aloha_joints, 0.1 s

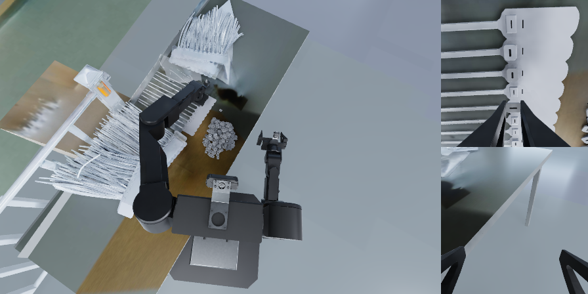R joints 4 6 0 -104 -6 -1 31, 446 -229 73, 93 1 -36, 1 -100 0, 99. L joints 71 -18 -96 43 86 2 -68, 590 175 38, 1 0 -100, -43 -90 -1, 15. Camera -5 4 1212, 29 2 -96, 10 -99 1
[1.234, -0.306, -1.671, 0.755, 1.494, 0.036, -1.187, 0.15, 0.068, 0.098, -0.008, -1.816, -0.096, -0.012, 0.543, 0.99]

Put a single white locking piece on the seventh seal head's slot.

[1.210, -0.280, -1.673, 0.690, 1.499, 0.016, -1.179, 0.14, 0.068, 0.098, -0.008, -1.816, -0.096, -0.012, 0.543, 0.99]
